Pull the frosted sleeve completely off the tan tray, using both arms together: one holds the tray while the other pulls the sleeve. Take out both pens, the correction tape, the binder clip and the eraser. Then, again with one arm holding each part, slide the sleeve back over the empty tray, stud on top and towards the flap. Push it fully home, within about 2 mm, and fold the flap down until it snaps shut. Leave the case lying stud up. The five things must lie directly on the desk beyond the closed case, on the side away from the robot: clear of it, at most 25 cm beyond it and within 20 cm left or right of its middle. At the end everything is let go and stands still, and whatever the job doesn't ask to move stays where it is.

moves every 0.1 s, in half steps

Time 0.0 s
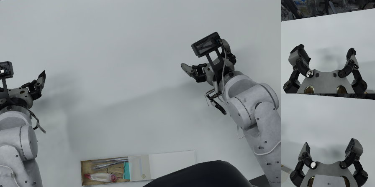C578 R542774335461560570587499549120e601766227 L420769318485558580598498520120e443758194

L516506478492512504485
L532510458485526507486
L553518428474544514490
L568522405468556518500
L571524396465562520500
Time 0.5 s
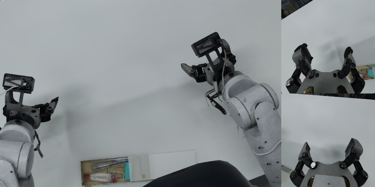C578 R542774335461560570587499549120e601766227 L430772305502571571599507490106e437757188

L571526396465562520500
L571524396465560520500e420448467
L574524395465562520500e414438478
L567526394464562523500
L570524398465562521500
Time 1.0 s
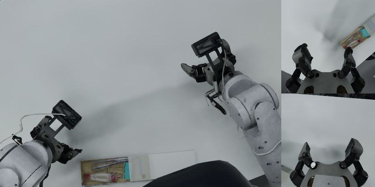C578 R542774335461560570587499549120e601766227 L451779275520592534573509432106e418743183

L572526400463566521500e405386547
L563530399462570525500e417378579
L550540418473570533500
L546550436485572537500
L536542458493554527500
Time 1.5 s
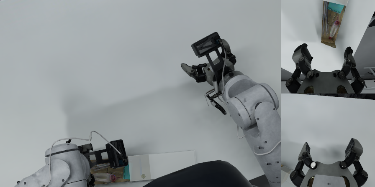C578 R542774335461560570587499549120e601766227 L466789254506600502522500403106e405723199

L521528476496536518500
L508514490497518508500
L503504497499506502500
hold
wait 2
L505520504
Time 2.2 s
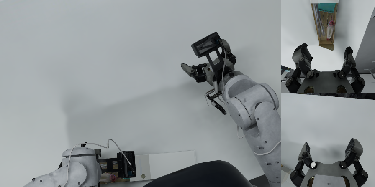C578 R542774335461560570587499549120e601766227 L468792252501600500511500401106e406721204

L510540508
L511564504e512508521
L508574501e511504523
L498572499
L499568497
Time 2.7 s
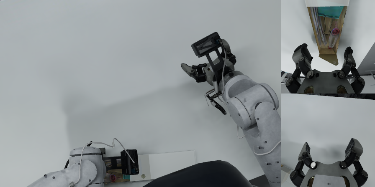C578 R542774335461560570587499549120e601766227 L469807254501600501511501401106e409724208

L500552494
L500536494e505500515
L501516496e501492515
L496504501
hold
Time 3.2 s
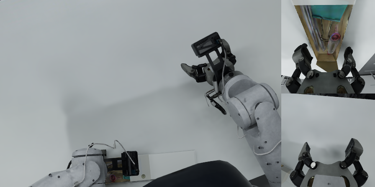C578 R542774335461560570587499549120e601766227 L469813254501600500511500401106e410725209

hold
hold
R500500500500500500492 L500500500499500502492
R500500500500500500492 L500500500499500502492
R500500500500500500484 L502500501500500500484
R500500500500500500488 L500500500500500500484
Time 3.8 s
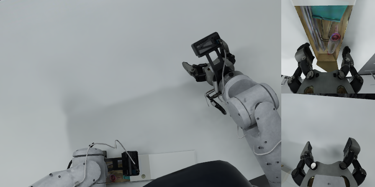C578 R542774335461560570587499549106e601766227 L469813254501600500511500401092e410725209

R500500500500500500492 L500500500500500500484
L500500500500500500484
L500500500500500500484
L500500500500500500484
L500500500500500500484
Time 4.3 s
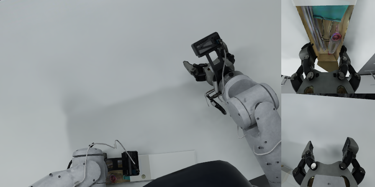C578 R542774335461560570587499549102e601766227 L469813254501600500511500401077e410725209

L500500500500500500492
L500500500500500500492
R499504497499492497500 L500498500500500500492
R496508492499486496500 L500494500
R498516489497472490500 L504488514500498500490
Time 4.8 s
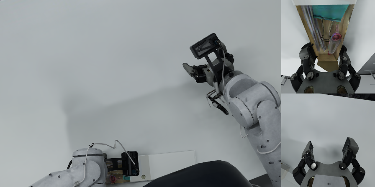C578 R541775334457562566583498556102e604765229 L469813254500600499511499401077e410725210

R492524482494458487500 L509484529500496500490
R498528482495452483500 L517488555500492500490e518488551
R496528482495450483500 L522496569500490500490e527486563
R498530482495450483500 L521498578504490501490
R495528483495450483500 L521498573502488501490
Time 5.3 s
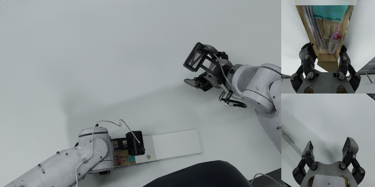C578 R538782328441571539549493587102e614760238 L474812267500600499519499402076e416724221

R494530481495450483500 L523498574500488500490
R492528480495450483500 L523496578503488499490e540488555
R492528480495450483500 L523496574503488499490e540484555
R492528482495448483500e527450580 L518496574502488501490
R492528482495448483500e524444583 L521498573500488500490
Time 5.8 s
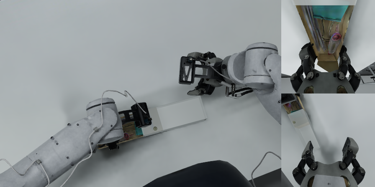C578 R535789322440579510508493599102e619753252 L478812283500600499528499404076e425723232

R497530484496448482500 L524498575500488500490
R493526483495450483500 L523500568502490501490
R491524484495454483500e519388607 L520502558502492501490e546486538
R501518492498466487500 L511504534e527484525
R510516497500474487500e508396573 L501504515
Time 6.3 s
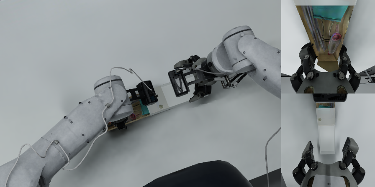C578 R532795316450585484467499594102e622734273 L483812297500600500535500407076e436721241

R513508505501488492500 L499504502
R506500506
R503500503
hold
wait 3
R497524497500502500500
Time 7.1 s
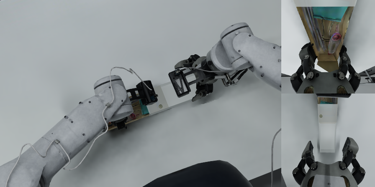C578 R533797316454587482463500593102e622727278 L483813297500600500536500407076e436721241

R494546494500504500500
R496568488
R496576492
R498560493e487506506
R498538493e492492512
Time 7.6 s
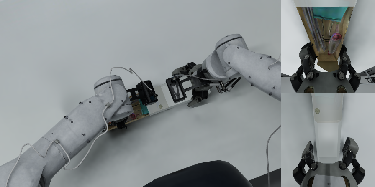C578 R532811315453587482464500593102e619732277 L483813297500600500536500407076e436721241

R502516501
R501506503
hold
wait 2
R498498499500500500492
R500500500500502500492
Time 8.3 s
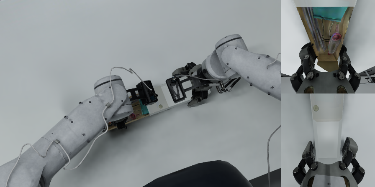C578 R533813315454587482464500593099e619731278 L483813297500600500536500407076e436721241

R500500500500502500484
R501500498501500498484
R501500498501500498484
R501500498500500500484
R500500500500500500484
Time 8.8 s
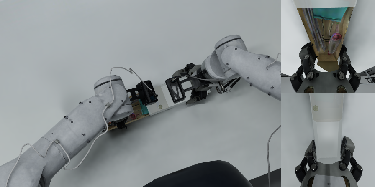C578 R533812315454587483465500593084e619731278 L483813297500600500536500407076e436721241

R500500500500500500492
R500500500500500500492
R508500503500500500492
R515498505
R534498512
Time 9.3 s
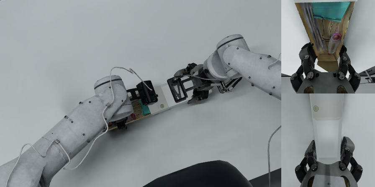C578 R534812316454587483464500593083e620730278 L483813297500600500535500406076e436721241

R549498517e521472501
R558500521e523468502
R562500524 Le498486506
R560500523 Le497484508
R560498523 L497498501
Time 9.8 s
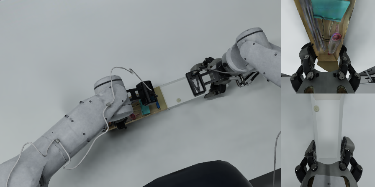C578 R546812320454587482464500593083e624725277 L483813297500600500535500406076e436720242

R570496529500498500490 L498486499508498477490
R580494539 L498474499515498457490
R573496539501498496490 L485472495517500451490
R555498530 L493476491518500449490
R538500520 L491482488516500450490
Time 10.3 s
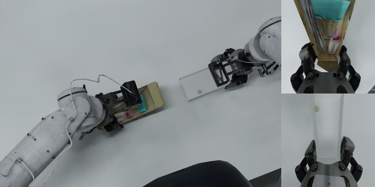C578 R563812327454587481462500593083e626715281 L482807298536592514535500406076e419720229

R531502515 L489484488514500454490
R520502509 L493490491510500465490
R513502507 L496494492506498477490
R508500503e495484509 L501496496502498488490
Re495486509 L501498496
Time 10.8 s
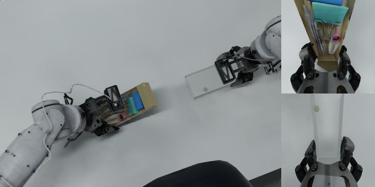C578 R567812329454587482463500593083e626714281 L480806296555581521536500407076e413721219

L505496498
L504496499
L506498500
L507498498
L505498498
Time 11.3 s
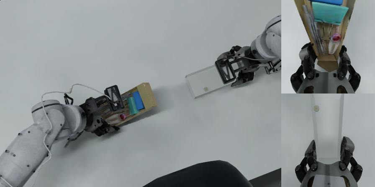C578 R567812329454587482463500593083e626713282 L480805296555581521536499407076e413721219

hold
hold
hold
hold
R499500502500500500517 L502504501497500508490
R499500502500500500517 L502506501494500517490
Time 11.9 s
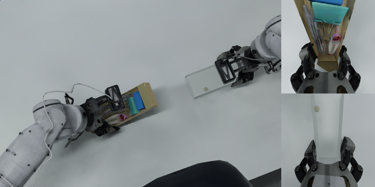C578 R567812329454587482462500593091e626712282 L480806296552583519536499407076e414721221

R500486500500500500513 L509512503488502534490
R500472500 L513516505483502547490
R490444499501502498500e516460497 L519518507481504553490
R480424497503504497500e518440498 L514520507481502555490
R453440488508508484500 L513520507483502547490
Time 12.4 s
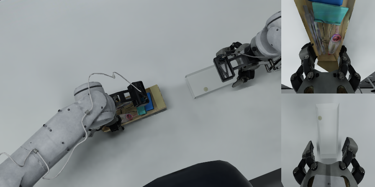C578 R564802328457589484466500594099e628706281 L482811297513599504536499407076e427719236

R431468478509516474500 L511518506487502538490
R431484467505512479500 L501516504493500521490
R450488474505506487500 L501512504
R481496489503502492500 L496506501
R493500495
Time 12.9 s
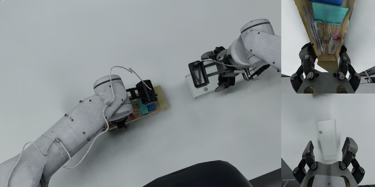C578 R553798324468594491473500596099e626701284 L483813298501600500536500407076e436720242

hold
hold
hold
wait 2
R487502493498500499492 L498502499500500500520
R471502486497500497492 L498502499500500500520
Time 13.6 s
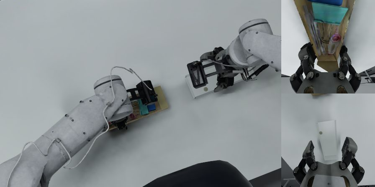C578 R552798323468594490473501596094e624701285 L483814297501600500536499407086e436719242

R435502473496500494484 L498484499500500500515
R410502462494498494484 L497468501
R392500453494496492484 L472444494503492497500
R390502452493498491484 L446430485505484493500
R386502451493496491484 L414434478506478489500
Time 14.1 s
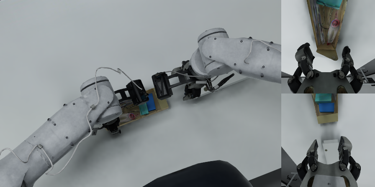C578 R529799313476596485474509596067e607702293 L476803294504600501542499409095e426715237

R388504456494498492484e405526528 L404444472509474486500e401458427
R386504455493498491484e400534520 L394454471503464486500e410462419
R385508453488498492484 L391458472498458487500
R385510453484498492484 L389460478497454484500
R387514453482500490484 L388460479497452484500
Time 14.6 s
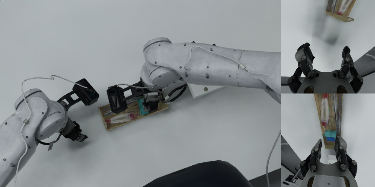C578 R501801302485595474474521594039e580708297 L450793286516599504570491429095e407707218

R390516457482500490486 L392462483496454486500
R395516456482500491491e373550463 L395464484496456486500
R423514471486500493500e406542465 L419472490500468489500
R445510476489500496500 L443480494500478494500
R476504491 L477488498499490496500
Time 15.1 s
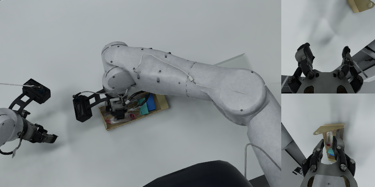C578 R482804294492592463475534591027e556716291 L431787282524597507586482452095e400703205

R491500497 L491494501
L499496504
L499496504
L499496504
L501496503
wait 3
R499508497498502499500
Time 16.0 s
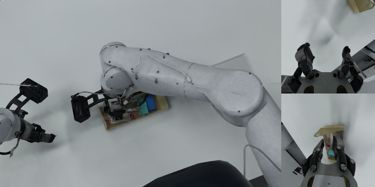C578 R482804294491592462475535590027e555717290 L430786283524597507586482452095e400703205

R499514496496502499500
R498518493494502500500
R498520493494502500500
R498514495
R498514493496500499500
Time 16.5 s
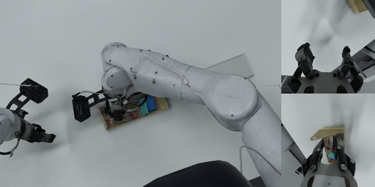C578 R482808293491591459477538590027e553720288 L430786283524597507586482452095e400703205

R498516493496500499500
R499516496
R499516496498498499500
R501518498
R501516498
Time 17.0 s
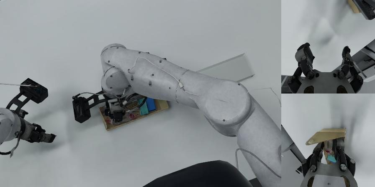C578 R482812292492590457477540589027e550722286 L430786283524597507586482452095e400703205

R500514500
R498512499
R499508497
R501506498
R501506496
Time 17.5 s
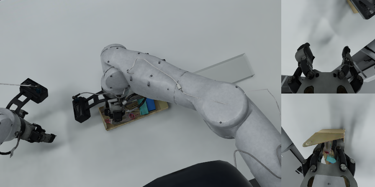C578 R481813293492590457477540589026e549723285 L430786283524597507586482452095e400703205

R501506496
R501506496
R501506496
R501506496
R501506496
R501502498
R501498498
R499498502
R498498506502500501500
R497500508511502504500
R497502509518502504500
R502502507522502504500
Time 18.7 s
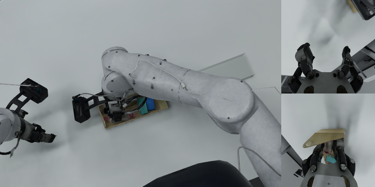C578 R480813294489593465479532592026e553721288 L430786283524597507586482452095e400703205

R501502503526502505500
R504504499525500507500
R505504498525500507500
R504504495514500503500
R505502493
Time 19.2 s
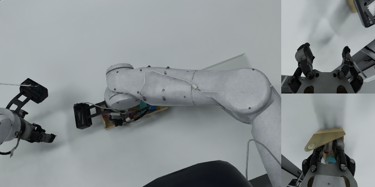C578 R480813295484597483480514597026e560717292 L430786283524597507586482452095e400703205

R503502497
hold
hold
hold
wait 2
R500500500500500500492
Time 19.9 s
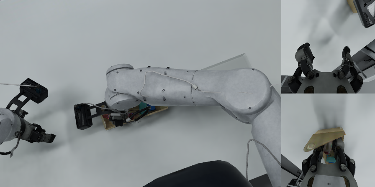C578 R481814294485597483480514597026e560717292 L430786283524597507586482452095e400703205

R500500500500500500492
R500500500500500500484
R500500500500500500492
R500500500500500500492
R500500500500500500492
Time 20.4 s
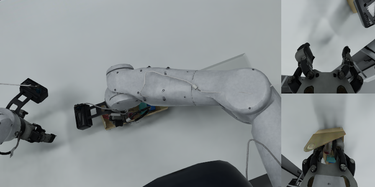C578 R481814294485597483480514597025e560717292 L430786283524597507586482452095e400703205

hold
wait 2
R500490500
R500482500
R497466503
R497454503
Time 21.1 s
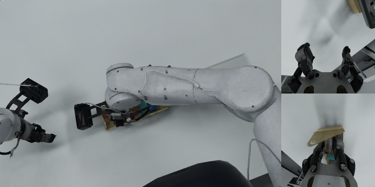C578 R481810294485597482479515597025e561715293 L430786283524597507586482452095e400703205

R503438520
R513430536
R528454576506500502490
R540484601509500503490
R550502616510502501490e532508505
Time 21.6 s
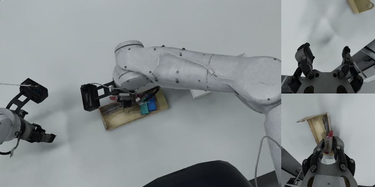C578 R488800309485598486478511597025e567710296 L430786283524597507586482452095e400703205

R552504616510502501490e527514503
R543522600508502503490
R535540591505502504490
R520560552
R507572522
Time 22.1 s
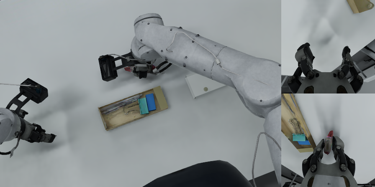C578 R497809330483598491478505597025e568715295 L430786283524597507586482452095e400703205

R497552497
R499528497
R497508501
hold
hold
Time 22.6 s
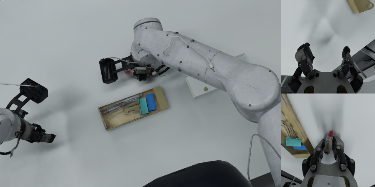C578 R497815330483598491479506598025e565719293 L430786283524597507586482452095e400703205

hold
R498500499500500500514
R498500499500500500505
hold
hold
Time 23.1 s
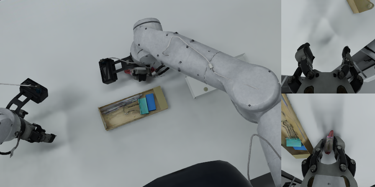C578 R497815330483598491478506597030e565718293 L430786283524597507586482452095e400703205

hold
hold
hold
R500478500
R500458500
R493436483
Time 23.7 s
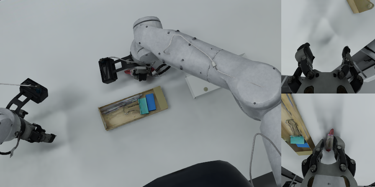C578 R497810329484598491479506598029e567716294 L430786283524597507586482452095e400703205

R488428462504500501500
R480456425506496502500
R479488403506496500500
R481506391
R482508396504496499500e512524496
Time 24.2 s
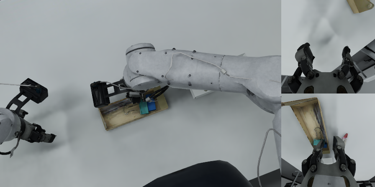C578 R492804310484599496478501598029e574712297 L430786283524597507586482452095e400703205

R489508424e508524494
R489506441
R497500478
R500500494
R500500500
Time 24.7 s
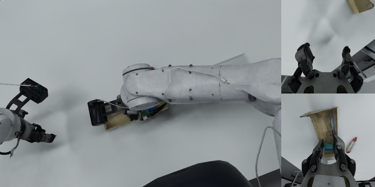C578 R491805300484599496477500597029e575715296 L430786283524597507586482452095e400703205

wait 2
R499504502
R499510502
R498510499
R499512497
R498514499
R500516500
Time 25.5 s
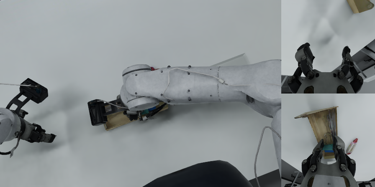C578 R491807301484599496478500597029e574716296 L430786283524597507586482452095e400703205

R501510498
R499510497500502500500
R498512499
R498516499
R501512498
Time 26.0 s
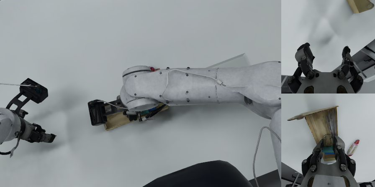C578 R490810301483599496479500598029e573718295 L430786283524597507586482452095e400703205

R499512497
R499512497
R499516497
R501512498
R501510498
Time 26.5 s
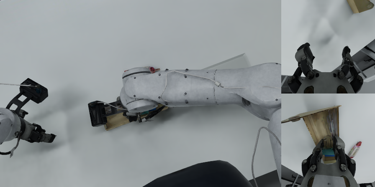C578 R490813301483599496479500598029e573719294 L430786283524597507586482452095e400703205

R501510498
R501508496
R502508494
R504508495
R504508495
R504506495
R504506495
R504506495
R504508495
R504508495499500497492
R504506495499500497492
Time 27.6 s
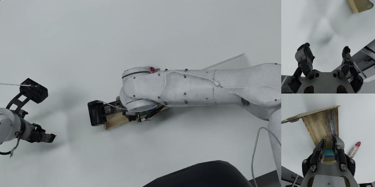C578 R490813301483599497479499598025e572719294 L430786283524597507586482452095e400703205

R505506493498500499484
R505506493498500499485
R505506493500500500485
R504506495501500498492
R504506495499498497492
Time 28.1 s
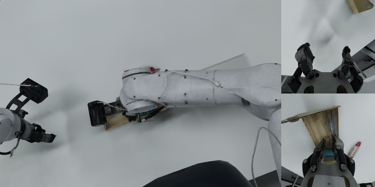C578 R490813301483599497479499598023e572719294 L430786283524597507586482452095e400703205

R504506495498498499492
R504506495
R504506495
R504506495
R504506495
R504506495
R504506495
R504506495
R499498496
